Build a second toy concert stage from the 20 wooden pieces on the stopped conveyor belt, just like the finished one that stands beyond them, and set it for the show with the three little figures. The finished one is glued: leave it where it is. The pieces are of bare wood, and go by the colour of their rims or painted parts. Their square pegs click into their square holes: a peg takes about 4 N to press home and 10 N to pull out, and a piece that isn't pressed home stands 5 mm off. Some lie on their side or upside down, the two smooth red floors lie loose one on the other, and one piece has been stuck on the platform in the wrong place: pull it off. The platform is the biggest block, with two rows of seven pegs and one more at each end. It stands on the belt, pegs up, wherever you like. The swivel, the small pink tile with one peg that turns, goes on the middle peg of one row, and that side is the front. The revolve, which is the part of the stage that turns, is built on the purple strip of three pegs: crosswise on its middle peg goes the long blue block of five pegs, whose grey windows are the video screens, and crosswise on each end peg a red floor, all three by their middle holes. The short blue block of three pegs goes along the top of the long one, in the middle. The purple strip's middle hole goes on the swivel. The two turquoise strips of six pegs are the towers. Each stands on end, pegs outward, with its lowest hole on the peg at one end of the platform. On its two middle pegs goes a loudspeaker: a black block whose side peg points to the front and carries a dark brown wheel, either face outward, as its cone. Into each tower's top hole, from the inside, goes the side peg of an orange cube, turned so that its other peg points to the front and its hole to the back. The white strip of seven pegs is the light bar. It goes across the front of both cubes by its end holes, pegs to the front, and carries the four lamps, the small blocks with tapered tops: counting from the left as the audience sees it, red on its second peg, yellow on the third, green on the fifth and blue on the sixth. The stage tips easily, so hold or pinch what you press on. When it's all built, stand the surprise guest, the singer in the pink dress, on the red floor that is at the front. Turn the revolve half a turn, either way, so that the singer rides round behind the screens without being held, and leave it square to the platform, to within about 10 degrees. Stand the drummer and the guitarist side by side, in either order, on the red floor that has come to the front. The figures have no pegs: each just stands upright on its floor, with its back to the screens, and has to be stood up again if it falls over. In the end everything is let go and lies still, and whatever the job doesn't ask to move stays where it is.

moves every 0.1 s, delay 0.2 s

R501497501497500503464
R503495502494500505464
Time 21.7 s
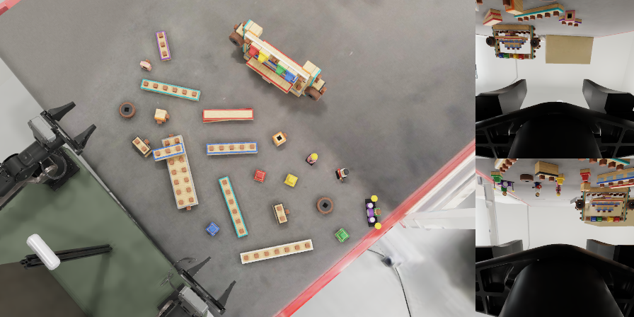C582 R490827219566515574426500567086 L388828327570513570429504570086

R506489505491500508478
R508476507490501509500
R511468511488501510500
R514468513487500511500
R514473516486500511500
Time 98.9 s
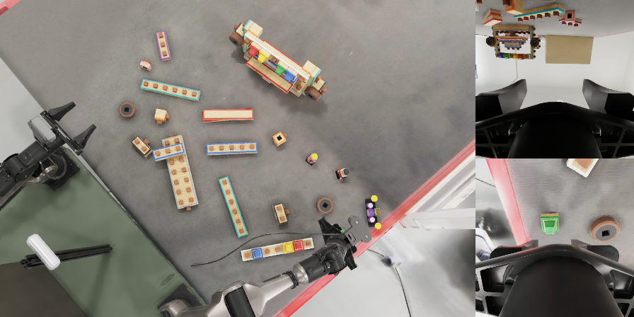C582 R577851242529593521439501579043 L388828327570513570429504570086

hold
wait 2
R505510499500498501506
R509518498500496501506
R511528499500496501500
R510534501500497501500
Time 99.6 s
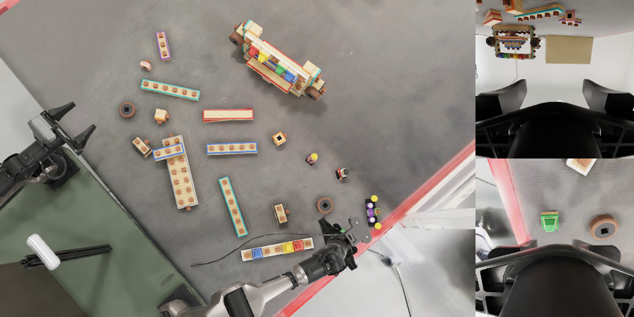C582 R577851241529593522438501579049 L388828327570513570429504570086

R509531503
R506521503
R504519503500498500500
R503518504
R503518504
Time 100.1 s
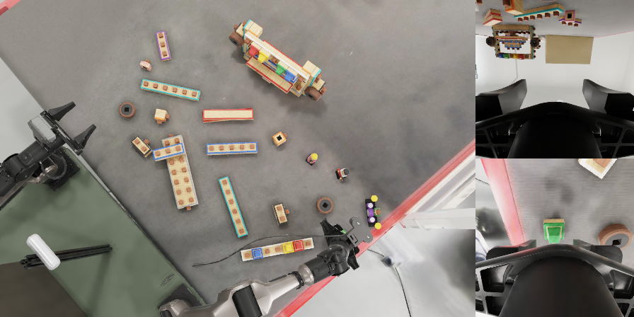C582 R580861242527594523436500577049 L388828327570513570429504570086

R503517504
R502513504
R502513504
R501513504
R501515504
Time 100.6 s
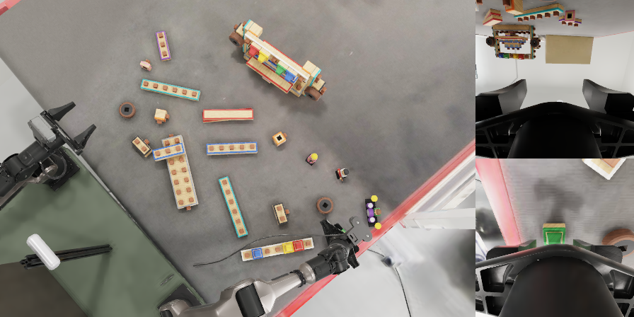C582 R580865242527594523436500577049 L388828327570513570429504570086

R501514504
R500511504
R500508503
R499507503
R499506503
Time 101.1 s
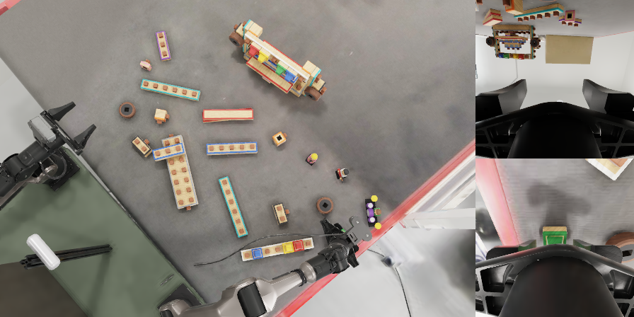C582 R581867242527594523436500577049 L388828327570513570429504570086

R499506503
R500505503
R500504502
R500502501
hold
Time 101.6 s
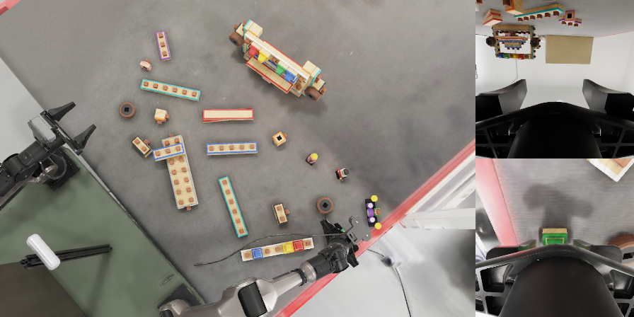C582 R581869242526594523436500577049 L388828327570513570429504570086

hold
hold
R500499500500500500468
R500499500500500500468
R500499500500500500482
R500499500500500500488
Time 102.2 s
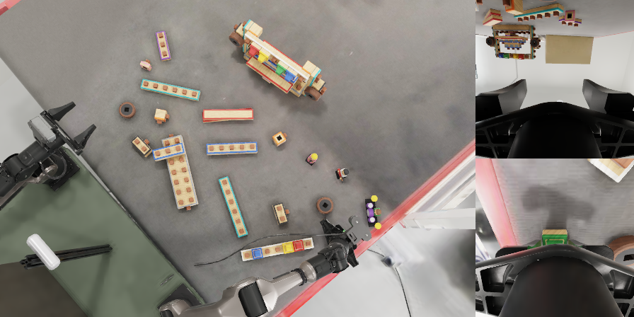C582 R581869242526594523436500577030 L388828327570513570429504570086

R500500500500500500488
R500500500500500500488
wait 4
R499493500
R499486500
R493477501500502501490
R487467502500504501490
R476465502499508500490
R467468501499511500490
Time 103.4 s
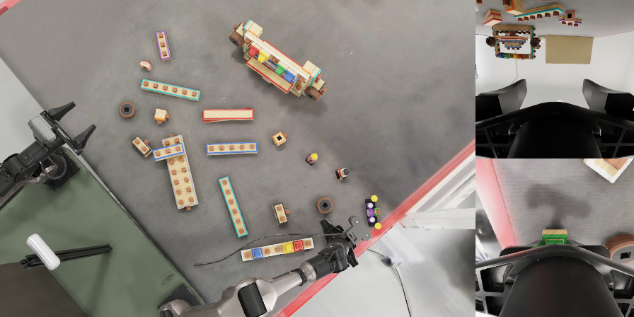C582 R579865243526594523437498577030 L388828327570513570429504570086

R464477499498512501490
R464482496498512500490
R464485494499513499490
R464487492499513499490
R464491491499512499490
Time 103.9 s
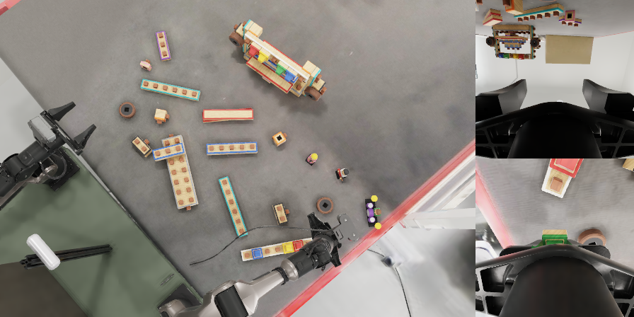C582 R564854243527595517450499586030 L388828327570513570429504570086

R463495489499512499490
R464498488499511498490
R463502486499511498490
R463506485499510498490
R465509484499509499490
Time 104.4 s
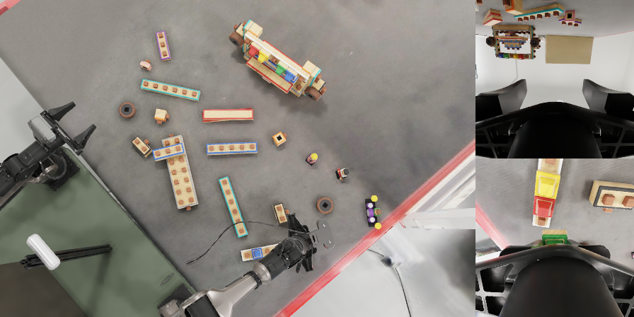C582 R547850239531594512465499594030 L388828327570513570429504570086

R466513483498508499490
R467516483498507499490
R469517484498506499490
R481514488498503500490
R486515490497502500490
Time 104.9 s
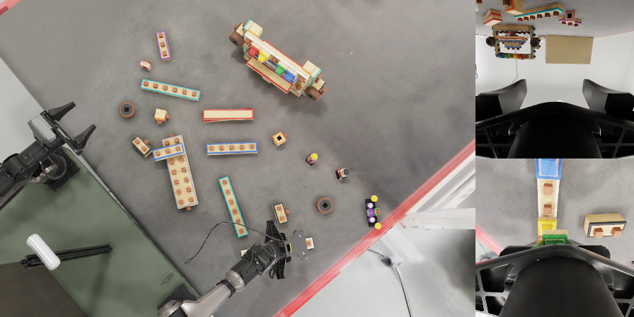C582 R531852233534594510477498597030 L388828327570513570429504570086

R487516490497501500490
R487518489497501501490
R488517490496501501490
R493515493496500501490
R496515494496500501490
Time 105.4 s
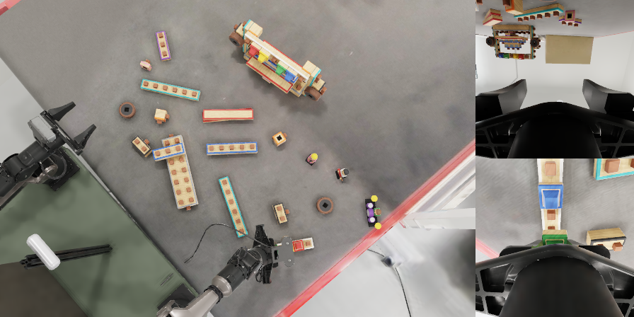C582 R525855230534594510481496598030 L388828327570513570429504570086

R498517494496499501490
R498518494495499501490
R498519494495499501490
R497519494495499501490
R497519494495498501490
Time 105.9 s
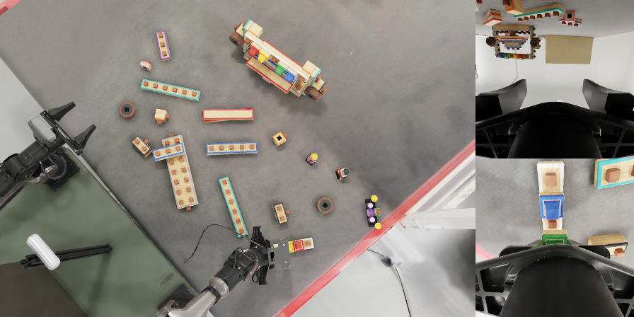C582 R523857229535593510483495598030 L388828327570513570429504570086

R498517495495498502490
R499515495494498502490
R500514495494498502490
R500514495494498502490
R500514495494498502490
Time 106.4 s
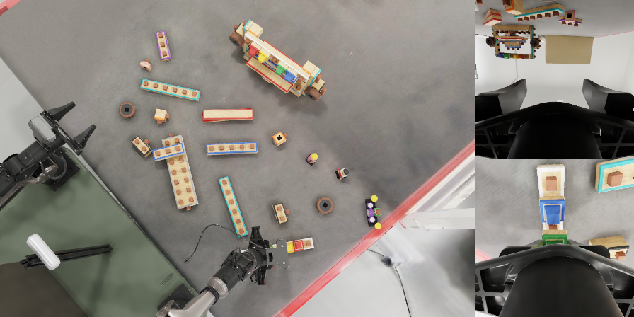C582 R522858229535593511483495598030 L388828327570513570429504570086

R500514495494498502490
R500511496495499502490
R499507497
R499504498
R500501498
hold
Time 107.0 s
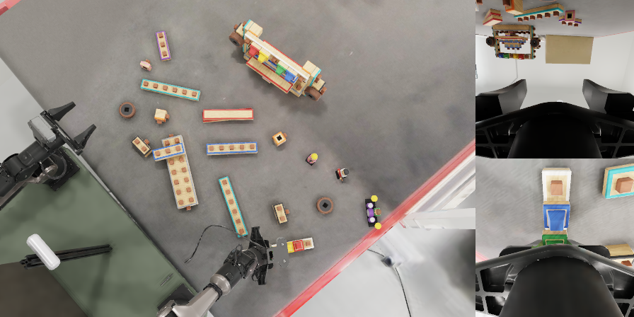C582 R523861228534594507481499598030 L388828327570513570429504570086

hold
hold
hold
hold
hold
hold
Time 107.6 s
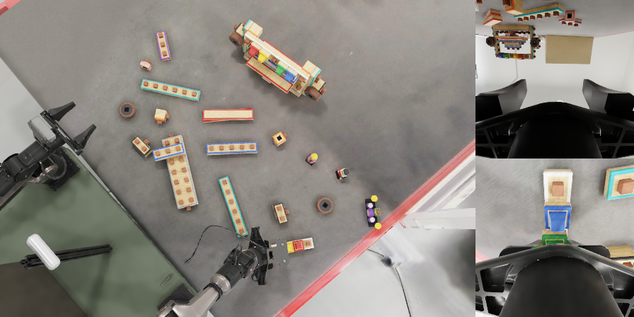C582 R522861228533594506481500598030 L388828327570513570429504570086

R500501501
R500502501
R500504501
R501504501
R499505501
R498505501
R497506502
R495507502
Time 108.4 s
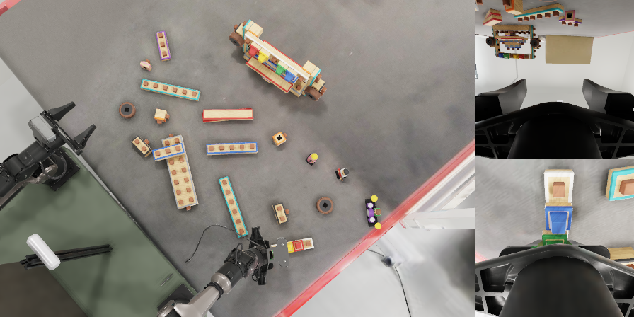C582 R523862228533594506482500598030 L388828327570513570429504570086

R494506503
R494506503
R494507503
R495506503
R496504504
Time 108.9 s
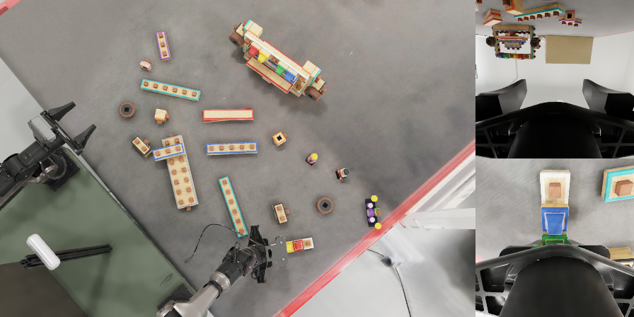C582 R522863229534594506481500598030 L388828327570513570429504570086

R497503504
R497503501
R498504498
R498503498
R498503498
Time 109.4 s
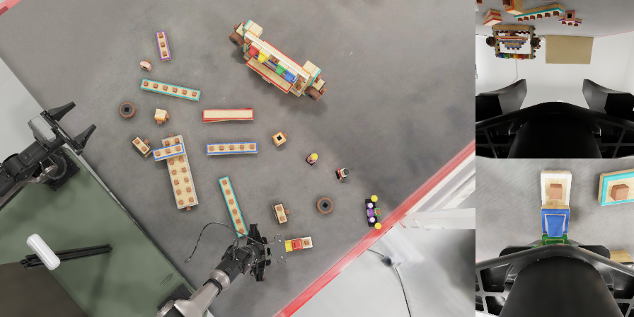C582 R521864230534594506481500598030 L388828327570513570429504570086

R497503499
R497503499
R497503499
R498503499
R498503499
R498503499
R498502499
R502501498
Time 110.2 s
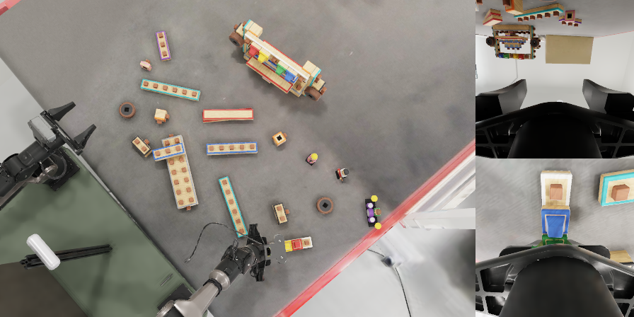C582 R521864230534594506481500598030 L388828327570513570429504570086

R505499497
R505499495501500500490
R505499494
R504499493
R502500493
R501500492
R501500491
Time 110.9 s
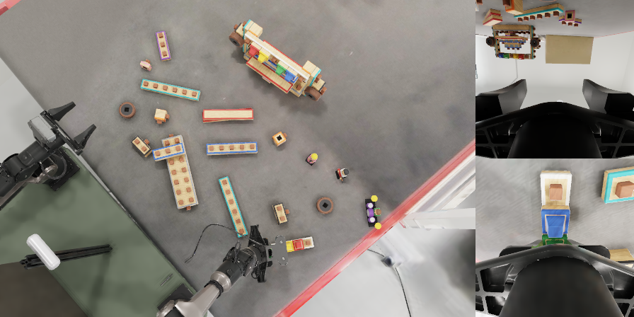C582 R522864229534594508480499598030 L388828327570513570429504570086

R501500494
R501500498
R500500500
R500500501
R499500503
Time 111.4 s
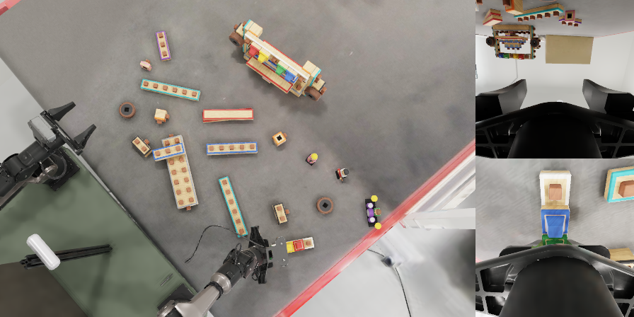C582 R523864229534594508480499598030 L388828327570513570429504570086

R500500503
R500500504
R500500506
R498501504
R496502500
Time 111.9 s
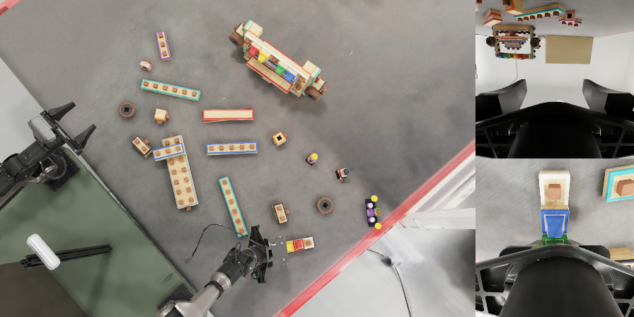C582 R522864229534594508481499598030 L388828327570513570429504570086

R496503499
R497502499
R497502499
R497502499
R497502499
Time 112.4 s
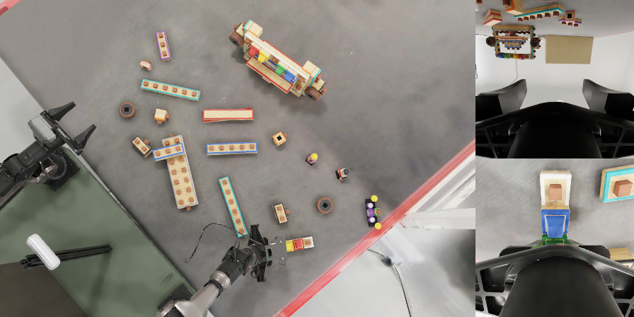C582 R522864230535594508481499598030 L388828327570513570429504570086

R497502499
R497502499
R497502499
R498501499
R498501498
R499501498
R499501498
R499501498
R499501498
hold
R500503498
R502506497499500501490
R502507496
R501507496498500501490
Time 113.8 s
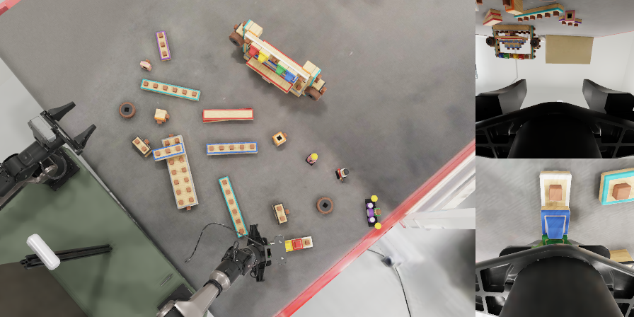C582 R521864230534594508481499598030 L388828327570513570429504570086

R500508496498501502490
R499510494497501503490
R497511492496501503490
R496513491496501504490
R494515490495501505490
R494515489495501505490
R493517488494501505490
R491518487494502506490
R490520487494502506490
R500500500500500500490
hold
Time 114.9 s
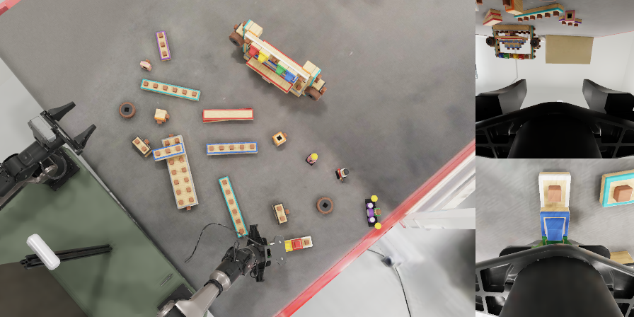C582 R521865230534594508481499598030 L388828327570513570429504570086

R499502499
R499503497
R501501498
R502499500500500500490
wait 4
R501504497498501502490
R501508494496502504490
R499510493495502507490
R497512492495502509490
R497512492496502509490
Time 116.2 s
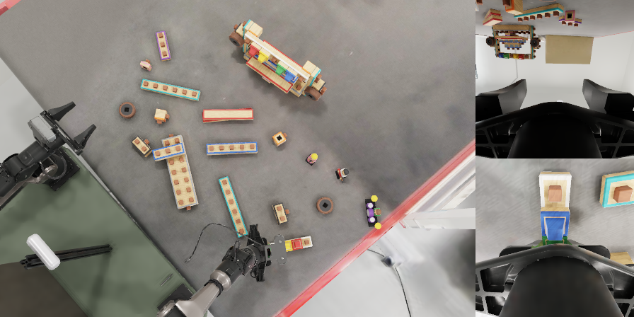C582 R521865230532595507481500598030 L388828327570513570429504570086

R497511492496502508490
R497511493497501501490
R497512494498501495490
R496512493499501493490
R496512492499501492490
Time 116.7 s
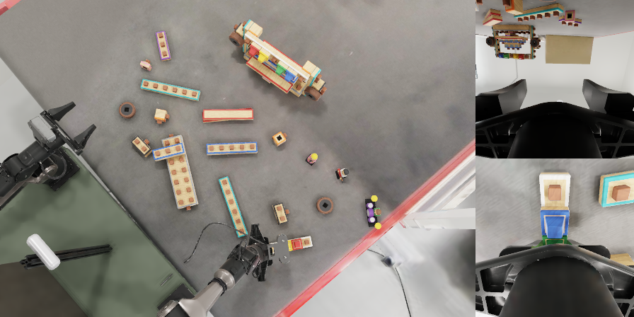C582 R521865230530595505481500598030 L388828327570513570429504570086

R496513492499501495490
R496513492498501497490
R497512492497501504490
R497512491496502510490
R500508494497501509490
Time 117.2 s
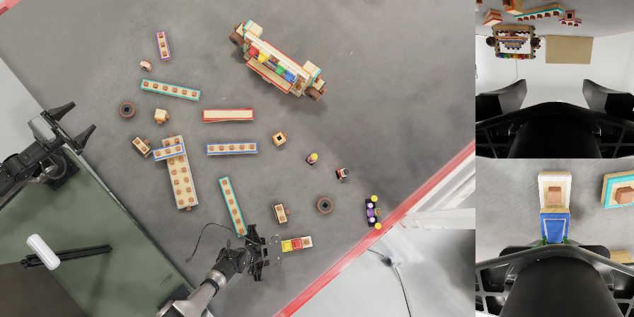C582 R521865230540592507481500598030 L388828327570513570429504570086

R503504498499500505490
R504502500500500501490
R505500501
R505501500
R505501500
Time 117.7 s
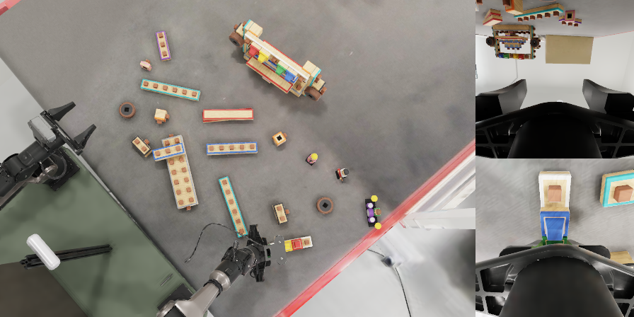C582 R521865230534594507481499598030 L388828327570513570429504570086

R505501500
R505501500
R504501500
R504501500
R504501500
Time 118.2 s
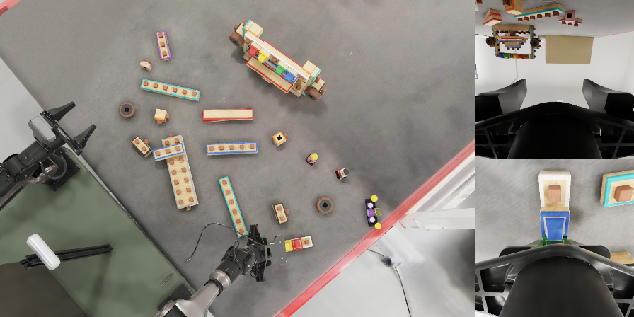C582 R522865230534594507481500598030 L388828327570513570429504570086

R504501500
R503500500500500499515 L502496501497500503464
R501499500500500500515 L503492502494500506464
R501499500500500500510 L507484506490501510478
R502496501 L511472509489501512500
R502489502 L516469513488501513500
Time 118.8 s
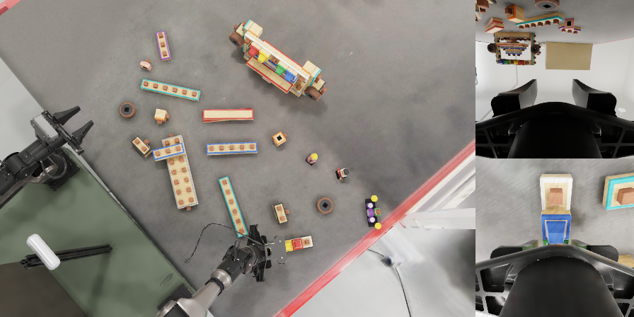C582 R521866229532594505481501598043 L388830327569524569429503570050

R501482501 L519470517487501514500
R499471501 L520472515493505516500
R499459503503500497500 L520472513499508517500
R500452500504499495500 L518476509504511517500
R501449497504497494500 L515479508505510514500
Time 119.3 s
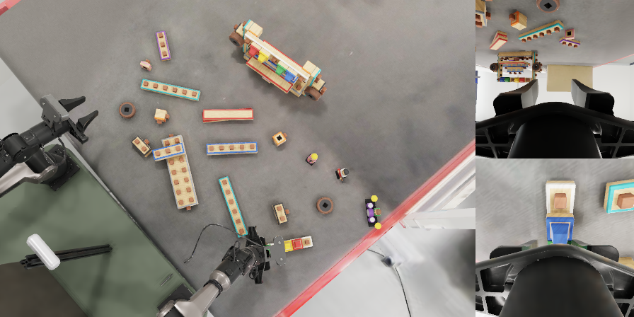C582 R520862227531595503482502598044 L395821333563549561432497573050

R501452496503496494500 L513482506505509512500
R501452492503495493500 L512483506505510511500
R500451488504494492500 L513483506505510511500
R500452487504494492500 L512483506506510511500
R497453487505493491500 L512484507505509510500
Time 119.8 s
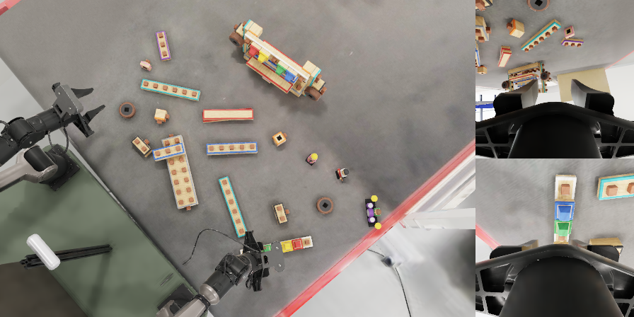C582 R518846224534594507477501597044 L401817336560559555445481581050

R494454486505492491500 L512485507505510511500
R493456486505491491500 L512485507505510511500
R487460484504490490500 L512486507505511511500
R483462484505489489500 L512487507505511511500
R481467484505490490500 L511487506505510510500
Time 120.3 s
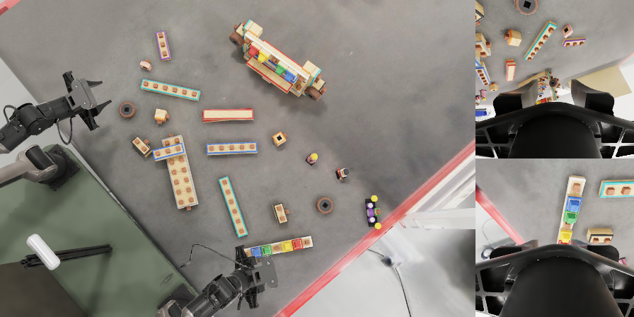C582 R513831216540591514467500594044 L406816340555567549460469586050

R476477485505489490500 L512487507505511511500
R471484486505488490500 L512487509506512512500
R478489492504490491500 L509487507505510510500
R491491499503494493500 L509489508505511511500
R502491504503498495500 L511490510505513513500
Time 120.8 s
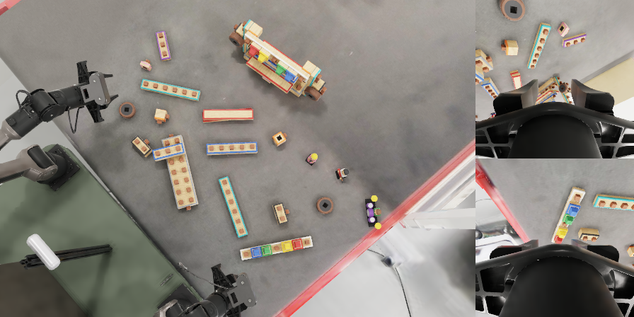C582 R501823207545585525453499588044 L411816345550574545480459589050

R506492506503500496500 L513491513506515515500
R507492506503500497500 L513491513507515516500
R507492506503500497500 L511492514507515516500
R508492506503500496500 L510493514507515516500
R507492506503500496500 L509494516507515516500
